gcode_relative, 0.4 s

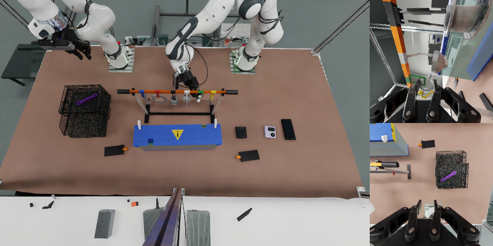R 322 -480 438, 0 0 -100, -1 -100 0, 40. L 442 109 270, 89 45 12, 16 -5 -99, 42. Camera 868 27 1050, -31 0 -95, -1 100 0

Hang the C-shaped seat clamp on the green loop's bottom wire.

T1 G91 G1 X0.0 Y0.0 Z0.0 A0.0 B0.0 C0.0 S40.1
T2 G91 G1 X0.0 Y0.2 Z0.0 A-0.1 B0.0 C-0.1 S58.2
